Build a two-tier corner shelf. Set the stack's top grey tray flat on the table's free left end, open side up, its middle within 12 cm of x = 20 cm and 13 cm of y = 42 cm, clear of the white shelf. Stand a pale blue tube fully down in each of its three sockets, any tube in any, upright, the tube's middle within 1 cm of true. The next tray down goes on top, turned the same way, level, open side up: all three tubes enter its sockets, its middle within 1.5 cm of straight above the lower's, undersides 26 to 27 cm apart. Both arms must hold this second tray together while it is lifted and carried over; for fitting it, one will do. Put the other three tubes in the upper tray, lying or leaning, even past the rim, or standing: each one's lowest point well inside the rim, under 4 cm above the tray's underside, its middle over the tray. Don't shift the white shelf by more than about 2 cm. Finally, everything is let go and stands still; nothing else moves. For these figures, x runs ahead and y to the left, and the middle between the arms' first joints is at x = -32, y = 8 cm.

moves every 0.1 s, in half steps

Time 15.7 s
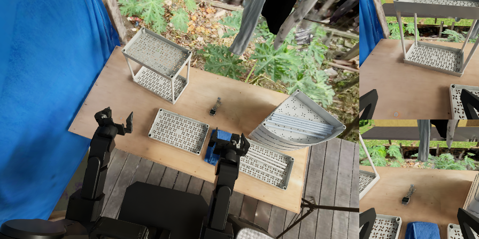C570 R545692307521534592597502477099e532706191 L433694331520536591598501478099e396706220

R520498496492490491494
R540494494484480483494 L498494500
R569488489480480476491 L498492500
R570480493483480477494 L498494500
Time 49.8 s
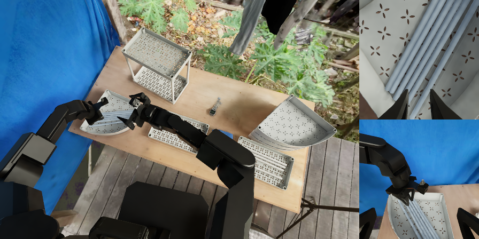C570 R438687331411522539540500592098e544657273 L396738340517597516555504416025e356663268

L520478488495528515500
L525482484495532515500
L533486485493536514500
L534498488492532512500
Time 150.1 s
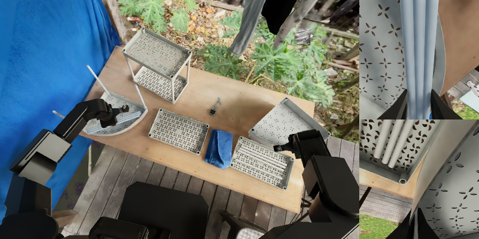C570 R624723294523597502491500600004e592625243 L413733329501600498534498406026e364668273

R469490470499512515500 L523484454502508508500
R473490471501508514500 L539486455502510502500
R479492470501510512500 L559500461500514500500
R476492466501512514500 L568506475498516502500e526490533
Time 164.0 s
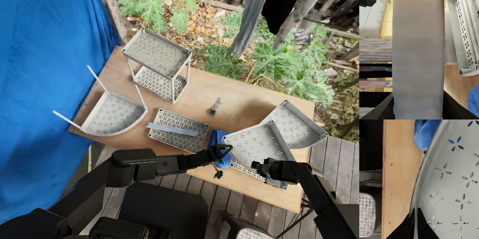C570 R579722269467594509528501596003e603625212 L553721296594501534499600500048e443681277

R493492506 L490488508
R486486511500498502497 L484482512502498498490
R483482516 L481478514
R480478521502496502497 L473474518500496498490
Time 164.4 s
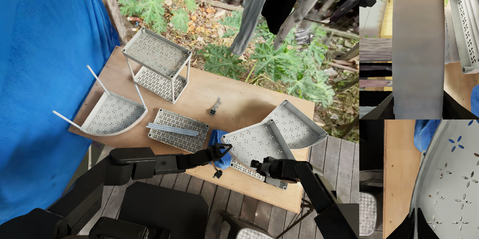C570 R577720270468594508527501596003e603624212 L551718296594501535499600500048e440680279

R476474524502494502497 L470472521
R471470529502494502497 L463466526502496498490
R468466530502494502497 L461460529502494498490
R464462532502494502497 L455458530
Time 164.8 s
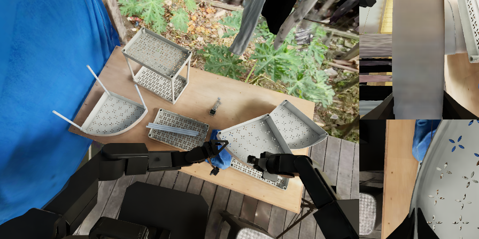C570 R573714274468594507525501597003e603623215 L546713300593501538499600500048e433678283

R462460535501494504497 L456456532500494498490
R461458537503492503497 L452454533500494498490
R459456538502492502497 L450452533502494498490
R457452540502492502497 L448448534502494498490
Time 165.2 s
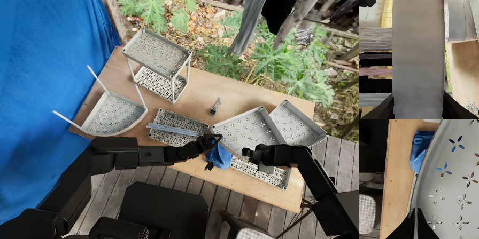C570 R566706280467594505521502598003e602622219 L538705305591501541499600500048e424675288

R458452542503492503497 L446448536502494498490
R454450541503492503497 L444446535500494498490e436482516
R454450541502492502497 L442446533500492498490e434482514
R450448542502492502497 L438446534500492498490
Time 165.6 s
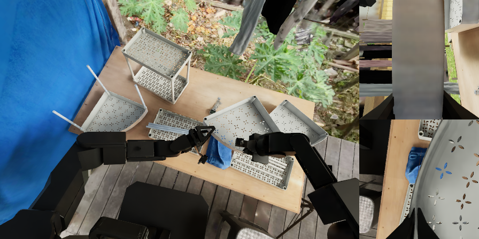C570 R558697287466594504516502599003e600619225 L529696311589501545499600499048e413671292

R445448540502492502497 L436444534502494498490
R441448539502490502497 L431444533502492498490
R438450536502490502497e483490543 L428446528500492498490
R433452531502492502497e482492541 L422448525502494500490
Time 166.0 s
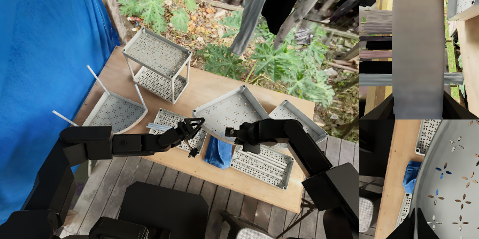C570 R547687294466594502512502599003e597616234 L518686316587501550499600499048e401665294

R427454530502492502497 L417446524502494500490
R428454528502492502497 L418450520502492498490
R431460523502492502497 L423458515502494498490e423480486
R448472513502494502497 L441470509
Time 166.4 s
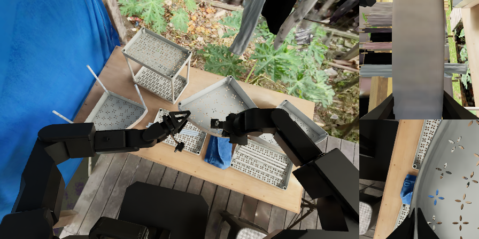C570 R535679299466594502508501600003e593614242 L504678320585501553499600500048e388659294

R445474512502494502497 L438470507500496498490
R439474509500494500497 L431470505500494498490
R439472513500492500497 L432470507
R440470515500492502497 L432468509500494498490
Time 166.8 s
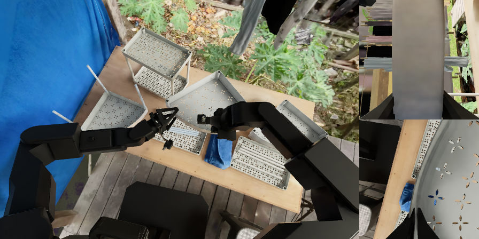C570 R524675301466594500505501600003e589611248 L493674321583501555499600499048e377655291

R437470514500494502497 L430468509
R443470512502494502497 L435466510502496500490
R439470513502494502497e473496535 L430466509502494500490
R435472512502494500497e469498537 L429470505502494498490
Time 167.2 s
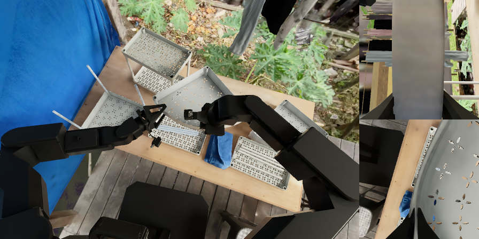C570 R513669303466594499502502600003e584609255 L481669323582501558500600499048e367650288

R439476513502494502497 L432472509
R437480512500492502497 L430478507500494500490
R433480512500492502497 L428478507500494500490
R437482514502492502497 L430478507502494500490e444478459
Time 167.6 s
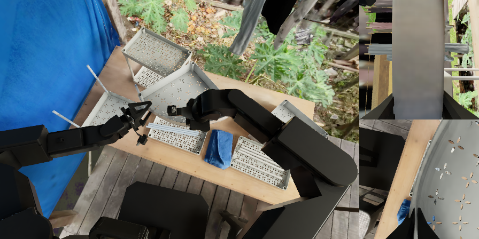C570 R501666306465594499499501600003e577608262 L469665324580501560499600499048e357644282

R437484512502492502497 L430482507502492500490e447482454
R435490510500492500497 L427486503500492498490
R436490508500492500497 L429488503500494498490
R435492510500492500497 L427490503502494500490
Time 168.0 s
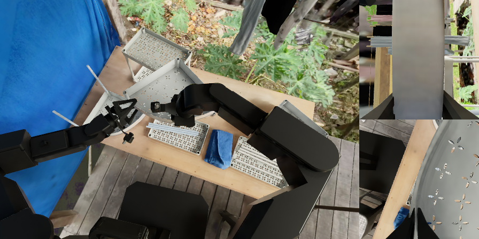C570 R490664308466594498495501600003e569607269 L456663326578501563499600500048e348639275

R435496510500492500497 L427492502502492498490
R436498508500492502497 L429496503500492500490
R436498508500492502497 L429496501500492500490
R432498509500492500497 L424496500500492500490
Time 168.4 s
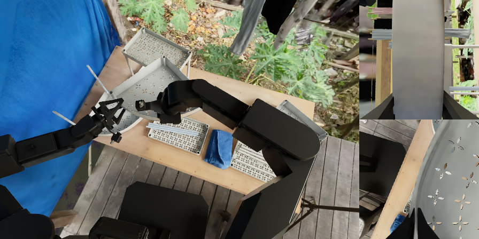C570 R478664310466594496491501600003e560607275 L444663326575500566500600500048e342634268

R434498508500492500497 L427496503500492500490
R435500510500494502497 L428496505500492500490
R433500510500494500497 L425498504500492500490
R434498508498494500497 L429496503500492500490
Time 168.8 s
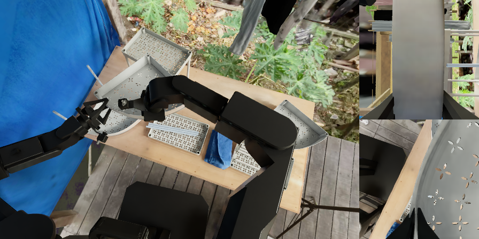C570 R465664312466594495487501599003e549607281 L431663326572500569500600499048e336628261

R435498510500492502497 L427496503500492500490
R433500512500492502497 L426498506500492500490
R441500509 L435496504502492502490
R441498509500494500497 L431496505502492502490
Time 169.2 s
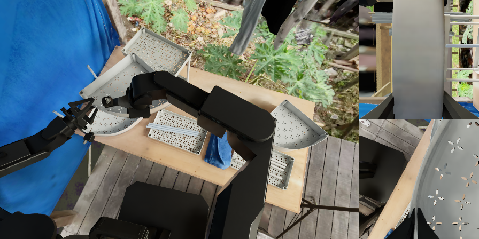C570 R454663314466594493482501598003e538607285 L419663327569500572500600499048e333622255

R433498512500494500497 L427500503500494500490
R423500513500494500497 L419498503500492502490
R430500509500494502497 L423500502500490502490
R459500507 L451502500498494502490
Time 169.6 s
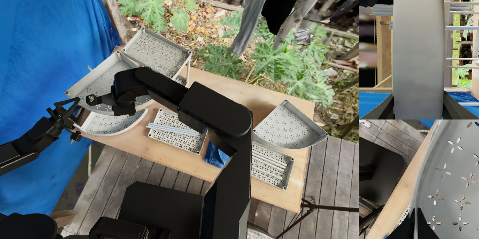C570 R442663316466594492479500598003e526607287 L407662327567500574500600500048e331617251

R462500504500496500497 L457502501498494500490
R462500504 L457502501
R458500503 L455498500500494502490
R470500502498496502497 L465498499500494502490
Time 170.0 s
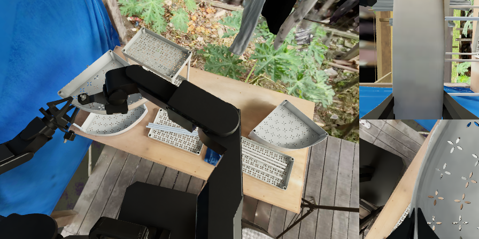C570 R437663317466594492477500597003e519607288 L401662328565500576501600499048e330615249

R476500501 L471502498
R476500503 L473500498
R476500501 L471498498
R478500501500498500497 L471498498500496502490
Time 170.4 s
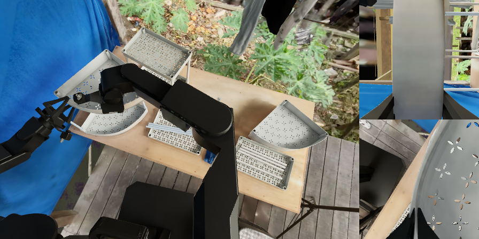C570 R433663317467594491476500597003e516607288 L398662328565500576501600499048e330614249

R478500501 L473500498
R478500501 L475498497
R482500500 L479498496
R487500499 L483500496
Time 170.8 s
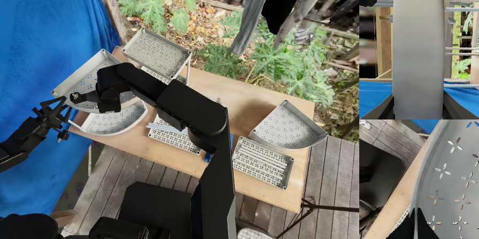C570 R431663318467594491475500597003e513607288 L395662328564500577501600500048e330613248

R492500500 L487500497
R492500500 L489500496
R492500500 L489498496
R492500500 L489498496
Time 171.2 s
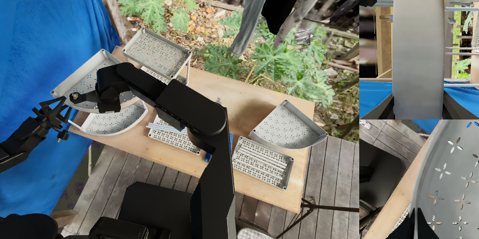C570 R431663318467594491475500597003e513607288 L395662328564500577501600500048e330613248

R491500498 L489498496
R491500498 L489500496
R493500497 L489500496
R494500499 L491500496
R496500499 L493498495
R494500499 L493498495
R494500499 L491500498
R496500499 L491500498
R496500499 L491500498
R494500499 L491500498
R494500499 L491500498
R494500499 L493498497
R494502499 L493498495
R494502499500498500537 L493500495
R496500499500498500537 L491500498
R496500499500500500527 L493504497
R496500499500500502507 L493502497
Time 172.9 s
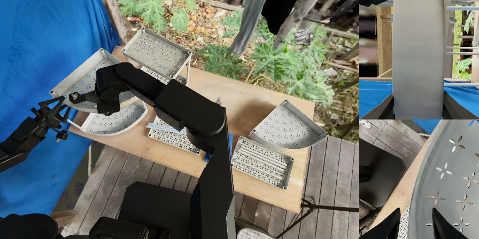C570 R431663318467594491475500597038e512607288 L394662328564499577501600500048e330613248

R496500499 L495502497
R495498497 L493504497
R495498497 L493504497
R506470501 L493502497
R517442502 L495502497
R516442507 L493502497
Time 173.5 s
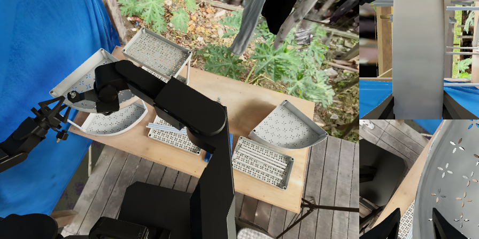C570 R432659317467594490474502597038e513605288 L394662328564499577501600500048e330613248

R527440513503504505500 L493502497
R532444505500506508500 L493504497
R546454502502512518511 L491504496498496502490
R553462501506518527511 L489506496
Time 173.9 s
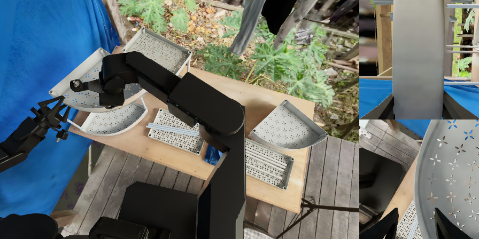C570 R438649320458591494483498599046e524601286 L394662329562499578501600500048e330613248

R566482492504518530514 L486508491498496502490
R560490485503518532509 L479512490498492502490
R555502478501516533513 L473520487497490503490
R554498476501516533510 L470524484497488503490
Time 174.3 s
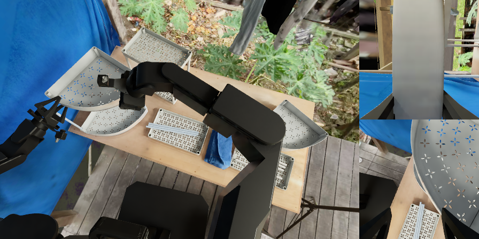C570 R450647320439579505501494600063e547607282 L390662328557498582502600501048e330612247

R555492480503518532514 L466526483497486503490
R555492482502518530509 L461528482497484503490
R555494482503518532513 L457530481497482505490
R556494484503520532509 L459532480495482503490
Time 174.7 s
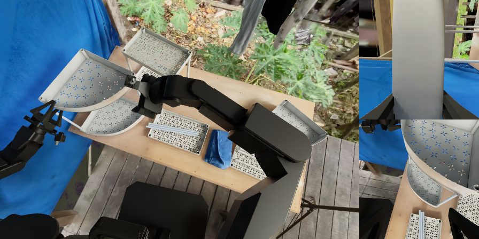C570 R461646320425563518518494598080e564617273 L383666326546498589502600501048e329612247

R554496484502518528513 L474522485495490503490
R544494484503514524510 L490512490
R532492487502512520505 L494506493
R518494490503506512500 L496506493
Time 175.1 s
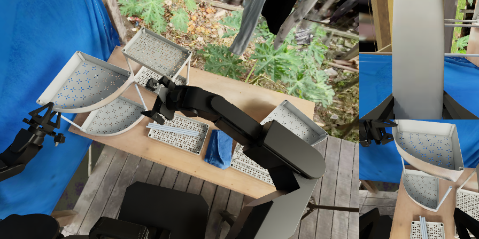C570 R469646319419551527530497595091e574624265 L381667325543499590502600500048e329612247

R516496490502504510509e520526479 L496506493
R517492494503506512509e520528477 L496506493
R523496495501508512505 L494506493
R522496495502508508500 L496506493
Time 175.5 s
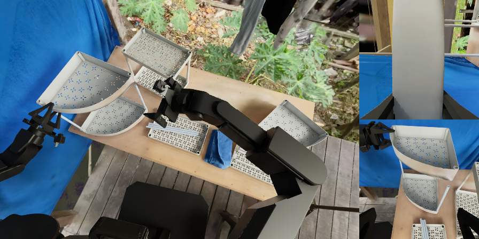C570 R472645319417546531534499594099e577628262 L381668325543500590501600500048e329612247

R517494494504506507500 L495504495
R517494492502504510500 L497504497
R519498494502506510500 L497504497
R516498497501504506500 L497504497
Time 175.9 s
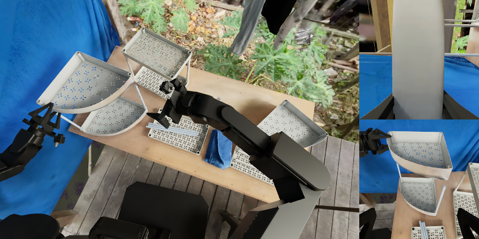C570 R475645319416541535538500592099e580630259 L381668325543500590501600500048e329612247

R507496494 L497504497
R501492496 L497504497
R502492498 L497504497
R502492498 L497504497
R502492498 L497504497
R502492498 L497504497
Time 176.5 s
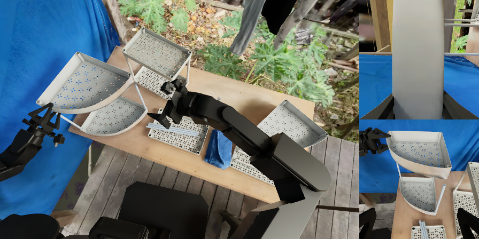C570 R475645318416541535538500592099e580630258 L381668325543500590501600499048e329612247

R502492498
R502492498
R502494498
R501496496
